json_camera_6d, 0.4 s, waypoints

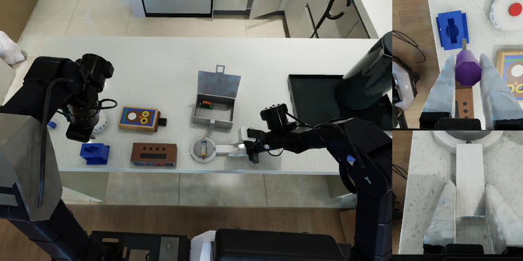R 116 60 718, -82 24 52, 1 -90 43, 26. L -291 -7 570, -38 33 86, 14 -90 41, 20. Camera 691, 0 -43 -90
{"right": {"position": [0.116, 0.060, 0.718], "rotation": [-0.576, -0.351, -0.738, 0.006, -0.905, 0.426], "gripper": 0.026}, "left": {"position": [-0.291, -0.007, 0.570], "rotation": [-0.914, -0.272, -0.301, 0.136, -0.904, 0.405], "gripper": 0.020}}

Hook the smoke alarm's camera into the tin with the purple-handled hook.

{"right": {"position": [0.117, 0.062, 0.719], "rotation": [-0.587, -0.362, -0.724, 0.012, -0.898, 0.440], "gripper": 0.000}, "left": {"position": [-0.317, 0.008, 0.578], "rotation": [-0.926, -0.172, -0.337, 0.015, -0.906, 0.423], "gripper": 0.000}}
